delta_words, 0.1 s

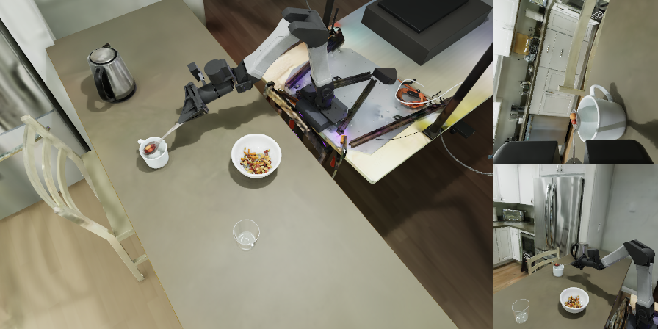R -211 951 719, -90 29 -33, 15 91 39, 1. Camera 1094, 0 86 51, 100 0 0

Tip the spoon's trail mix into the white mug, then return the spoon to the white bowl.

R right 4 up 7 away 1 tipaway 15 ccw 1 tipleft 5 close 1
